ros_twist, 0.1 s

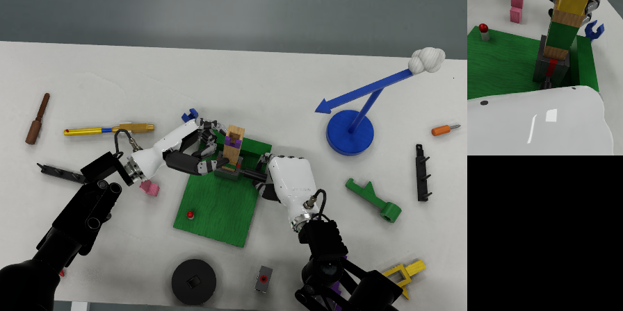R 444 -20 23, 21 78 -59, 97 -11 19, 18, tips -42 132 182, -43 172 195, -48 131 147, -67 136 137, -87 143 129. L 455 33 137, -22 -95 23, 97 -23 -1, 26, tips 17 111 196, 17 171 199, 28 130 154, 49 134 148, 71 139 144. Camera 195 9 956, 30 2 -96, 6 -100 0

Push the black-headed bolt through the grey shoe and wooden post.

right_twist: {linear: {x: 0.001, y: -0.010, z: -0.001}, angular: {x: 0.00, y: 0.00, z: 0.00}}
right_gripper: {position: 0.000}
right_thumb: {thumb_x: 0.000, thumb_y: 0.000, thumb_z: 0.000}
right_index: {index_x: 0.000, index_y: 0.000, index_z: 0.000}
right_middle: {middle_x: 0.000, middle_y: 0.000, middle_z: 0.000}
right_ring: {ring_x: 0.000, ring_y: 0.000, ring_z: 0.000}
right_little: {little_x: 0.000, little_y: 0.000, little_z: 0.000}
left_twist: {linear: {x: 0.005, y: 0.002, z: 0.002}, angular: {x: 0.00, y: 0.00, z: 0.00}}
left_gripper: {position: 0.000}
left_thumb: {thumb_x: 0.000, thumb_y: 0.000, thumb_z: 0.000}
left_index: {index_x: 0.000, index_y: 0.000, index_z: 0.000}
left_middle: {middle_x: 0.000, middle_y: 0.000, middle_z: 0.000}
left_ring: {ring_x: 0.000, ring_y: 0.000, ring_z: 0.000}
left_little: {little_x: 0.000, little_y: 0.000, little_z: 0.000}
